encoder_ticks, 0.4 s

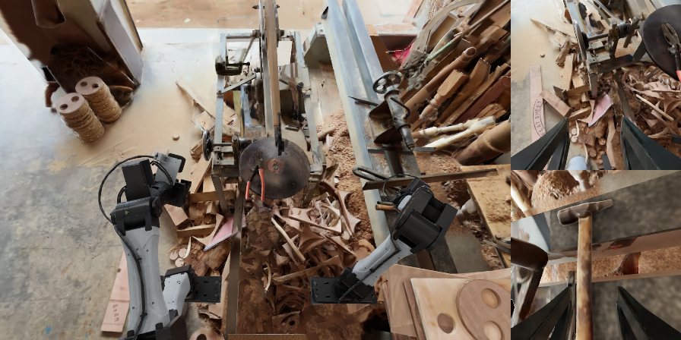R joints -40 115 54 4 18 53, 292 -571 -73, 19 -57 -80, -96 7 -27, 42. L joints 14 57 69 -62 20 21, 259 258 228, 67 -19 -72, -26 -97 1, 50. Camera -89 41 923, 49 0 -87, 1 -100 1
1591,3361,2657,2098,2256,2653,42,2204,2694,2835,1343,2274,2287,50

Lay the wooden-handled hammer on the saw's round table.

1590,3356,2660,2110,2253,2655,41,2204,2694,2835,1343,2274,2287,50
